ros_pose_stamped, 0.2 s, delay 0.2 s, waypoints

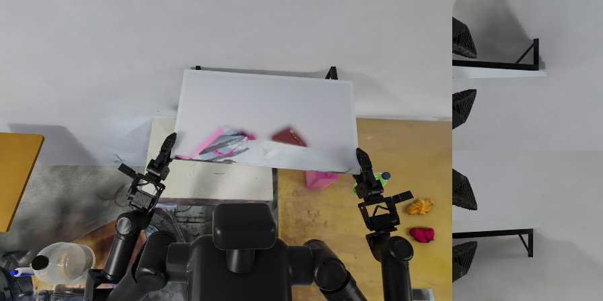R 381 -422 403, 98 21 3, 3 0 -100, 43. L 433 227 406, 92 -40 4, -4 0 100, 42. Camera -2 25 1338, 38 2 -92, 2 -100 -1
right_pose: {position: {x: 0.3809, y: -0.4216, z: 0.4032}, orientation: {x: -0.543, y: 0.435, z: -0.453, w: 0.557}}
right_gripper: {position: 0.0431}
left_pose: {position: {x: 0.4330, y: 0.2266, z: 0.4063}, orientation: {x: 0.583, y: 0.377, z: 0.398, w: 0.600}}
left_gripper: {position: 0.0422}

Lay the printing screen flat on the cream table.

right_pose: {position: {x: 0.3811, y: -0.4219, z: 0.4020}, orientation: {x: -0.543, y: 0.432, z: -0.452, w: 0.561}}
right_gripper: {position: 0.0000}
left_pose: {position: {x: 0.4336, y: 0.2260, z: 0.4058}, orientation: {x: 0.587, y: 0.379, z: 0.395, w: 0.596}}
left_gripper: {position: 0.0000}
